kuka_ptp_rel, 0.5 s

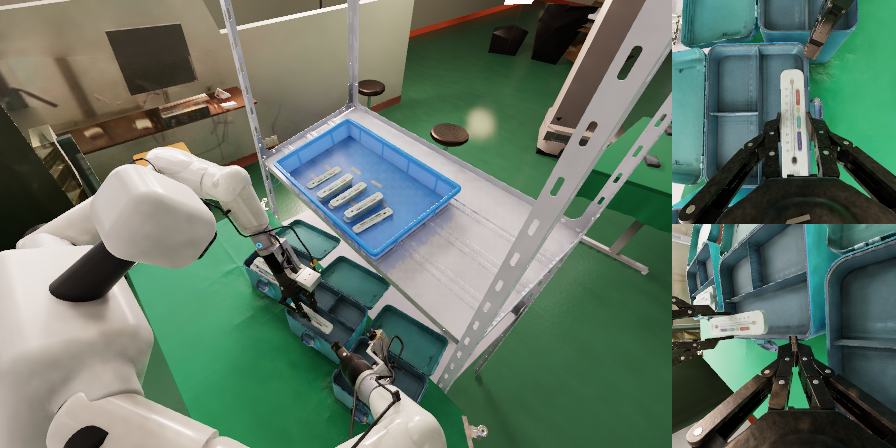R joints 105 -33 -82 48 -44 -79 67, 426 -208 142, 18 69 -70, 12 -73 -68, 0. L joints -128 79 86 -80 83 68 -84, 427 -99 173, 13 -47 -87, -96 -28 1, 30. Camera 178 -517 1047, 44 54 -72, 77 -64 0

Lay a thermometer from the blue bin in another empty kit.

R: PTP_REL {A1 -0.02, A2 0.07, A3 0.00, A4 0.18, A5 0.00, A6 0.10, A7 0.05}
L: PTP_REL {A1 0.58, A2 0.04, A3 0.32, A4 -0.48, A5 0.78, A6 -0.62, A7 -0.56}
L: GRIP(18.6)
